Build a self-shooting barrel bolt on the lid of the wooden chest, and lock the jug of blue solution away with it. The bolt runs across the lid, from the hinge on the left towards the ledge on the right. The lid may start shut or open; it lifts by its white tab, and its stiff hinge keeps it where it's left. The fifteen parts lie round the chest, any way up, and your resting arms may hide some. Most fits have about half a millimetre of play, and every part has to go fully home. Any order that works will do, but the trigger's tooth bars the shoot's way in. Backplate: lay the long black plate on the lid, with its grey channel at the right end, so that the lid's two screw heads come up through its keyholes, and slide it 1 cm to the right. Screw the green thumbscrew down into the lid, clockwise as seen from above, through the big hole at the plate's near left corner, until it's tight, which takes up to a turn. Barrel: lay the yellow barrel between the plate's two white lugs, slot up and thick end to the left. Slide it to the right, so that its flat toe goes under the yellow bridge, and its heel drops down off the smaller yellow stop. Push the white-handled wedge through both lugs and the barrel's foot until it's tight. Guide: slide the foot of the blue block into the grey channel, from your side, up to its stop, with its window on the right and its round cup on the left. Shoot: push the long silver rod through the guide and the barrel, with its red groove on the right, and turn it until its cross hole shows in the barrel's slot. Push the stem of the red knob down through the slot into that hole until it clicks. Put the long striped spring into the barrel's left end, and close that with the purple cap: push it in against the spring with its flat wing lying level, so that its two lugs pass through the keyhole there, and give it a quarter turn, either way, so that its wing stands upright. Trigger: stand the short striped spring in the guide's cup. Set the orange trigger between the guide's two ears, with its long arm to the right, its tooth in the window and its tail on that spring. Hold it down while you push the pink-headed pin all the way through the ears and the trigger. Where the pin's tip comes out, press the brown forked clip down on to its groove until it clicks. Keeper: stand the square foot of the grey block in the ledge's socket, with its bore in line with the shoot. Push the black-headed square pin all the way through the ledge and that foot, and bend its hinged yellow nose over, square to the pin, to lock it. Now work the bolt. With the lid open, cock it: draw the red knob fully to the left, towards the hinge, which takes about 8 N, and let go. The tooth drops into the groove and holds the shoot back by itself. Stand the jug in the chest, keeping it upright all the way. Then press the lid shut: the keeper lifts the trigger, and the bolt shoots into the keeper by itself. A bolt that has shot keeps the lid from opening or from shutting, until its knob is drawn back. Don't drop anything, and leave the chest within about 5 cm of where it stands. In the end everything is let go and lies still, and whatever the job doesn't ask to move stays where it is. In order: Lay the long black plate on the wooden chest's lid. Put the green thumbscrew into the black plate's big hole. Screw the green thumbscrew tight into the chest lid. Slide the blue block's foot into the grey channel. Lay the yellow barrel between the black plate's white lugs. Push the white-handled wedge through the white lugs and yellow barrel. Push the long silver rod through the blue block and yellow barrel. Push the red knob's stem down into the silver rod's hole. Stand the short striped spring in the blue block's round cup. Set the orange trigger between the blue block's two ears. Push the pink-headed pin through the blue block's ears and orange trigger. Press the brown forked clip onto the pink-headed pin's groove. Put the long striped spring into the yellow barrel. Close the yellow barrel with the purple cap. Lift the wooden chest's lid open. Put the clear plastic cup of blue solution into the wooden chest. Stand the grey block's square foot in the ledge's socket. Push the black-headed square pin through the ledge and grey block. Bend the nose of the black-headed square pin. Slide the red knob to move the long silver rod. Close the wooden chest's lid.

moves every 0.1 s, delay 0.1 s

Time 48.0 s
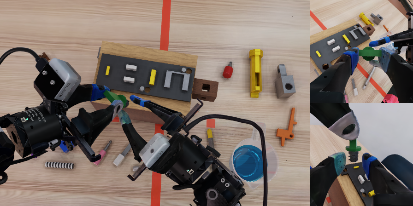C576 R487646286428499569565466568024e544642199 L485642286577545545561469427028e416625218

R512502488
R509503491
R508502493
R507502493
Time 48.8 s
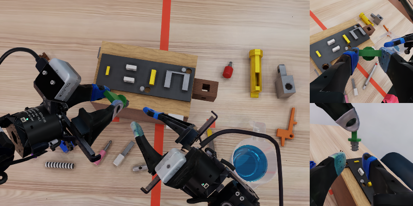C576 R492646281428499569565466568024e548639194 L485642286577545545561469427028e416625218

R505501495
R503501497
R502501498
R501501498
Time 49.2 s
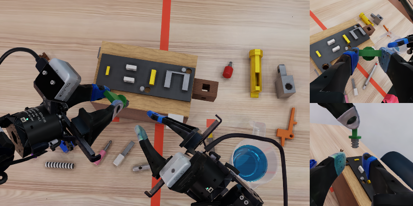C576 R493646280428500569565466568024e549638193 L485642286577545545561469427028e416625218

R501501498
hold
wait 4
R512505502494505498500 L495510507500502506490
R523509504487509497500 L491521513501504513490
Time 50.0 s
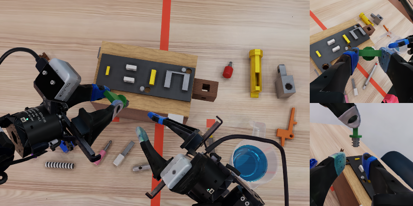C576 R495647280430502571567468567024e550638192 L485643286577547544561470426028e416625219

R528511503484510496500 L487523519502503516490
R529511502485510496500 L489520519503504515490
R529510502486511496500 L489520519503504515490
R529510501485511496500 L489520520502504515490
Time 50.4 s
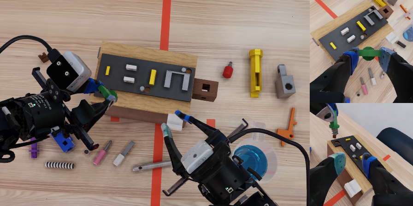C576 R508651281442522579576478562024e550636188 L479654292566563541562486422028e417626226

R528509502485510497508 L490520519502504514490
R528508503486510497508e505499500 L491519519502504514490
R529508503486511496509e507499503 L495517514501503510490
R531509503486510495505 L499513512502501505490
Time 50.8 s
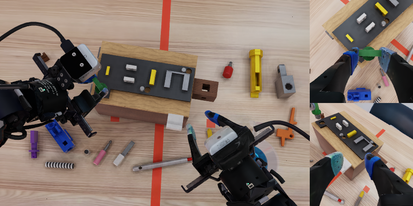C576 R520656281456542579584488553033e550635187 L475664298554575538559499419028e420628231

R531507503487510495507 L500507506
R531506504487511495505 L501502502
R531505503487511496507 L501499501
R531505504487510496505
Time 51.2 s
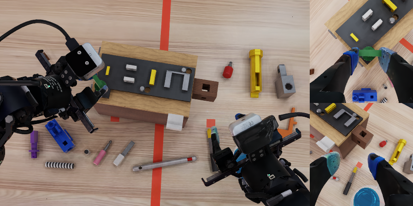C576 R532660281470562573591494542042e552636189 L475666299553576539559501419028e421629233

R532505504487510496506
R532504504487511496500
R530504503488510496500
R525503503490508497500 Le497496503
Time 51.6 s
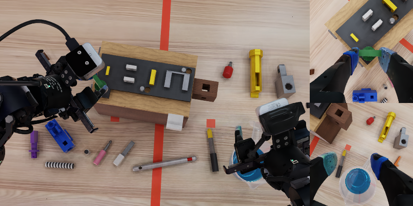C576 R544663280484576562596497529047e554638195 L475666299553575539559501419028e421628233

R521503503492506497500 Le497495503
R513501503496503498500 L498499501
R511500502497503499500e513496507 L499499501
R511502501495504499500e516495507
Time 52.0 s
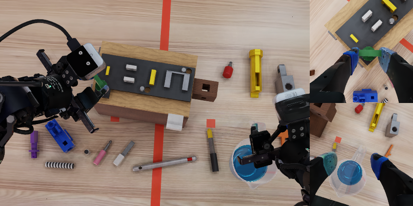C576 R550663281489581557598498522047e557638200 L475666300553575539558501419028e420628233

R512502500495503497500
R509501501496502498500
R508502501496502499500
R508501501496502499500e514493506
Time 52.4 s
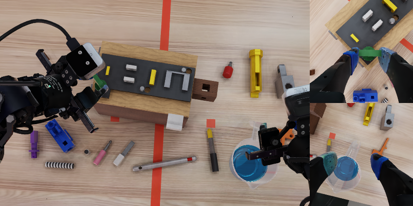C576 R554664280493585552598497518047e561636202 L475666300553576539558501419028e420628233

R508501501497503499500e517491505
R508501500497501498500
R504501501
hold
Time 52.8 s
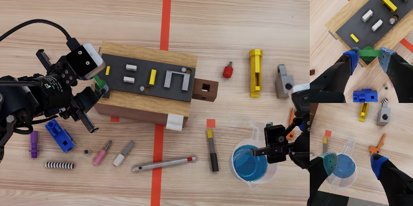C576 R557664280495587549599497516047e565635203 L475666300553575539558501419028e420628233

hold
hold
hold
hold
hold
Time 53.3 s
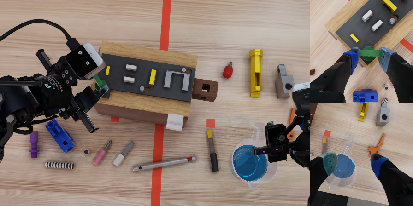C576 R557664280495587549599497516047e565635203 L475666300553575539558501419028e420627233

hold
L499502499
L498505499
L498507498
L498507497
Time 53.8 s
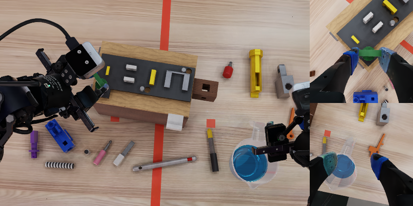C576 R557664280495587549599497516047e565635203 L475666300553574540559502419028e420627233

L498506496
L498505496
L500504496
L502504496
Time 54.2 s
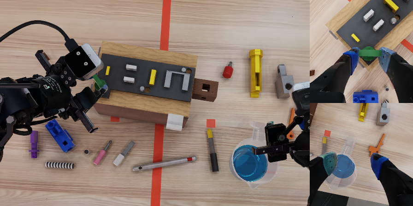C576 R557664280495587549599497516047e565635203 L475667300553575540559501419028e420627233

L501504498
L500504500
L500503501
L499503501
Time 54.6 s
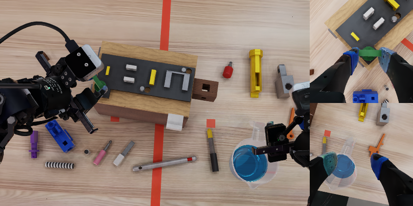C576 R557664280495587549599497516047e565635203 L474667300553575540559501419028e420628233

L501502499
L503503498
L503506497
L502509497
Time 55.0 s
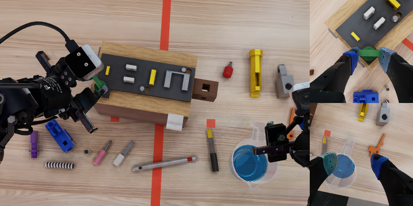C576 R557664280495587549599497516047e565635203 L475668300553575540559502419028e420628233

L501507498
L500509497e499499500
L500500500500500500490
L500500500500500500490
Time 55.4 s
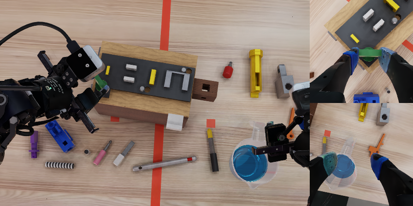C576 R557664280495587549599497516047e565635203 L475668300554573541558502419028e420628233

hold
L500502499
L499502496500500499490
L498501493500501497490
L498502493
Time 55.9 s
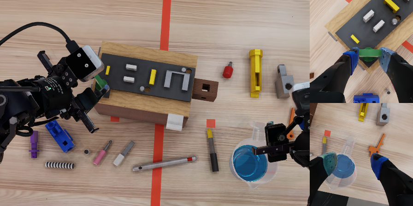C576 R557664280495587549599497516047e565635203 L475668300556572541558502419028e420627232

L499503495
L500502498
L499501501
L498501502
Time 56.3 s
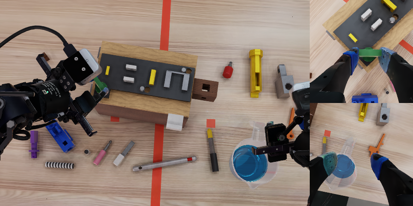C576 R557664280495587549599497516047e565635203 L475668299557571541558501418028e419627232

L497502503
L498503500
L500503498
L503502496
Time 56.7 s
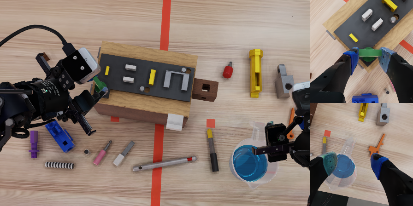C576 R557664280495587549599497516047e565635203 L475668300557571541558500418028e419627232

L503502496
L502502498e498497501
L500501501e498497503
L498501503
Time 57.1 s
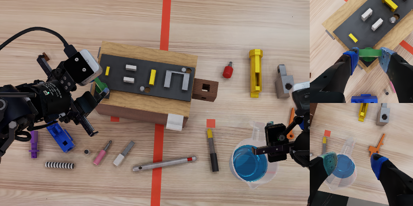C576 R557664280495587549599497516047e565635203 L475669299556572541558501419028e419626232

L498500504
L500501501
L502502497
L502505497
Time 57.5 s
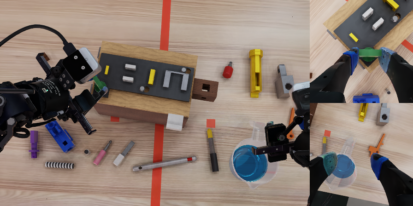C576 R557664280495587549599497516047e565635203 L475669300556572541558501419028e419626232

L501507498
L501509497
L501510497
L501509497
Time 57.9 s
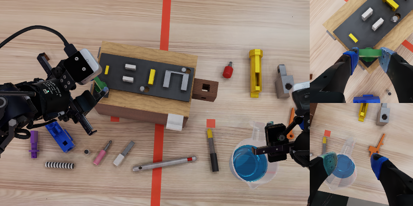C576 R557664280495587549599497516047e565635203 L475669300557571541557502418028e419626232

L500509497
L500508497
L500507496
L500507496
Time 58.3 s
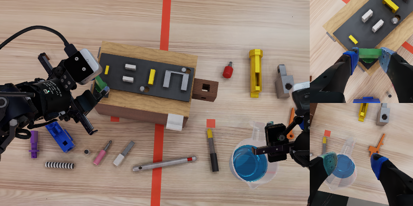C576 R557664280495587549599497516047e565635203 L475669300558570542557502418028e419627232

L500507496
L500507496
L500507496
L500507496498499501514
L500507496498499501508
L500507496498500501506
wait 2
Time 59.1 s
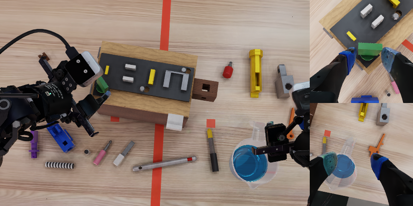C576 R557664280495587549599497516047e565635203 L475672300556572541558501419036e419626232

hold
L494491495
L487482491
L486480494499500503500
L489484499497500507500
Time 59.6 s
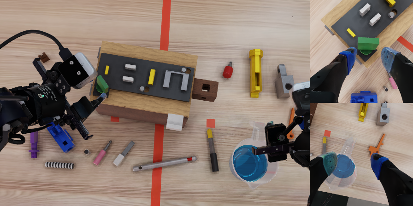C576 R557664280495587549599497516047e565635203 L472668297555573539558500418036e417625232

L500486506494500509500
L506486513493500510500
L512486514493501510500
L510488514492501512500
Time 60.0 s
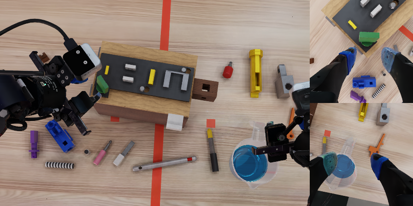C576 R557664280495587549599497516047e565635203 L472665297542586529558499419036e420624239

L510490512492502513500
L510492511492501513500
L509494508491501514500
L508494505491501514500e517482533
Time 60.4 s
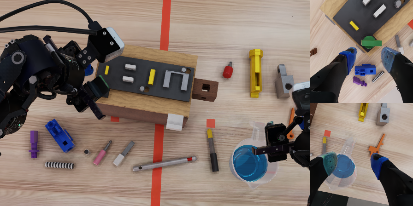C576 R557664280495587549599497516047e565635203 L473665299522597514558498418036e427622251

L504493502491501514500e508469533
L496491502492501515500
L493494505495500512500
L495498505497500509500
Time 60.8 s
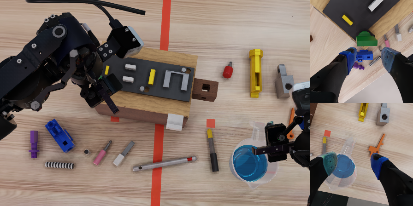C576 R557664280495587549599497516047e565635203 L473665298504600500557498418036e432615261

L498503503499500504500
L501504502
L500505502
L501506501
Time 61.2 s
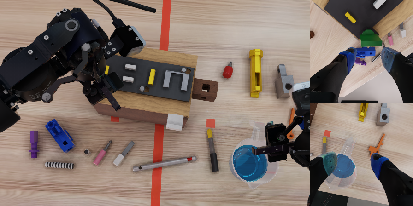C576 R557664280495587549599497516047e565635203 L473667298500600499558499418036e433612263

L500507500
L501507499
L500504499
hold
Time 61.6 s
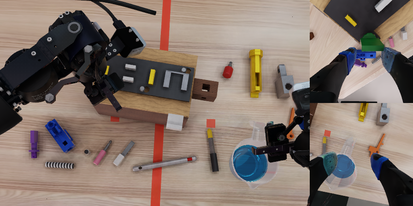C576 R557664280495587549599497516047e565635203 L473669298500600499558499418036e433613263

hold
hold
L500500500500500500464
L500500500500500500464
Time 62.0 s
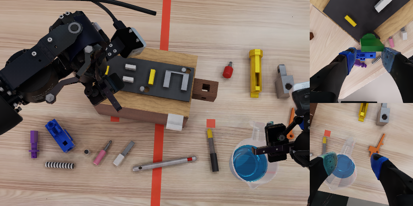C576 R557664280495587549599497516047e565635203 L473669298500600499558499418028e434613263

L500500500500500500473
L500500500500500500473
L500500500500500500473
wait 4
L500500500500518500490
L500501500499536500490
L500500500499540499490
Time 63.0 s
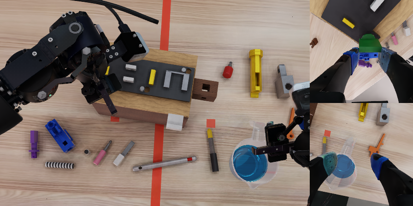C576 R557664280495587549599497516047e565635203 L473669298500600499534499406028e434612263

L499499500500540500490
L499498501500522500490
L499499502500505500490
hold
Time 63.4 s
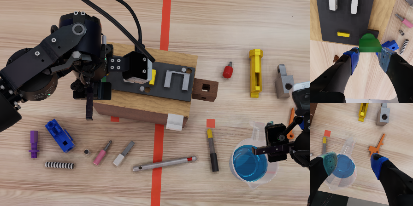C576 R557664280495587549599497516047e565635203 L473669298500600498499498400028e434611264

L499500500
L500500500
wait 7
L500500500500500500514
L500500500500500500510
L500500500500500500508
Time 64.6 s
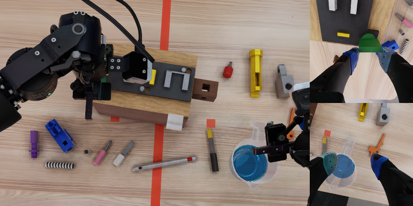C576 R557664280495587549599497516047e565635203 L473669298500600498499498400033e434611264

hold
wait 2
L500500500500479500500
L500500500501458501500
L501500499500453500500
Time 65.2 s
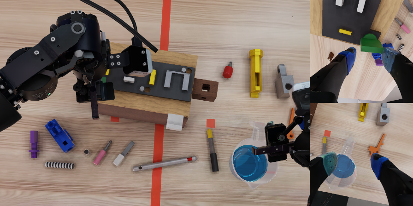C576 R557664280495587549599497516047e565635203 L473669299499600500530500405037e434612263

L502501497499453500500
L501502497499452500500
L502502498500453500500
L501502498500453500500
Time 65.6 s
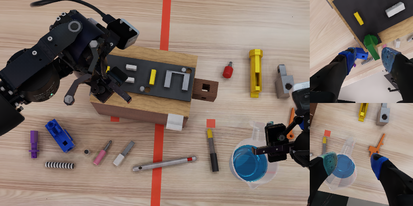C576 R557664280495587549599497516047e565635203 L473669299500600500586500450037e434614263

L501501498500453500500
L502502499500474499500
L503503500501495498500e498497501
L502502500500500499463e498496501
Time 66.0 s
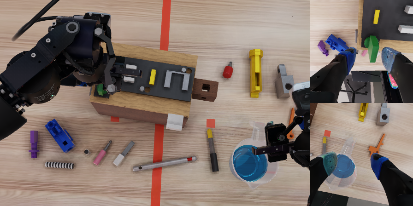C576 R557664280495587549599497516047e565635203 L474670298501600500599499489037e434616262

L498500500500500501463
L499497503501500500478
L499498502501500500493
L499498502501500500493
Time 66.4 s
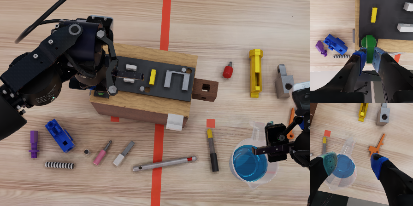C576 R557664280495587549599497516047e565635203 L474670298500600499599499488008e434615262

L499499502501500500493
L499499502
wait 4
L500500501500516500493
L500501501500533500493
L501503500501538500493
